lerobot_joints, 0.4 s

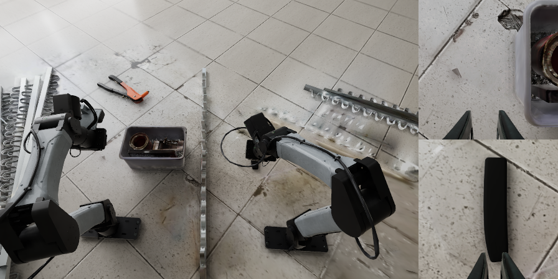R joints 31 81 50 -39 12 32, 278 -186 83, 40 -1 -92, -5 -100 -1, 13. L joints 16 61 55 -60 5 12, 236 361 165, 41 2 -91, 6 -100 0, 22. Camera -171 -26 828, 56 2 -83, 6 -100 1
{"right_j1.pos": 30.6, "right_j2.pos": 81.3, "right_j3.pos": 50.0, "right_j4.pos": -38.5, "right_j5.pos": 12.3, "right_j6.pos": 31.6, "right_grip.pos": 13, "left_j1.pos": 16.1, "left_j2.pos": 61.3, "left_j3.pos": 55.1, "left_j4.pos": -59.8, "left_j5.pos": 5.4, "left_j6.pos": 11.7, "left_grip.pos": 22}

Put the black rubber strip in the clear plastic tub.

{"right_j1.pos": 30.6, "right_j2.pos": 80.4, "right_j3.pos": 49.4, "right_j4.pos": -37.9, "right_j5.pos": 13.8, "right_j6.pos": 32.2, "right_grip.pos": 14, "left_j1.pos": 16.1, "left_j2.pos": 61.3, "left_j3.pos": 55.1, "left_j4.pos": -59.8, "left_j5.pos": 5.4, "left_j6.pos": 11.7, "left_grip.pos": 22}
